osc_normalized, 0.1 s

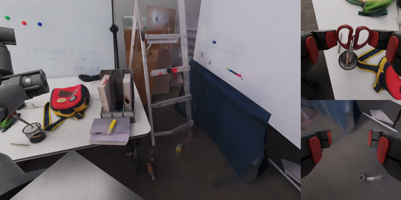R 713 -413 -215, 76 -1 -65, -1 -100 0, 106. L 231 1033 209, -15 33 -93, 85 52 5, 58. Base. Head 31 35. Camera 123 27 731, 70 42 -57, 51 -86 0

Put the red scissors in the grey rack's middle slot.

[0.000, 0.000, 0.000, 0.000, 0.000, 0.000, -1.00, -0.008, 0.006, 0.047, -0.004, 0.001, -0.002, 0.12, 0.000, 0.000, 0.000, 0.000, 0.000]
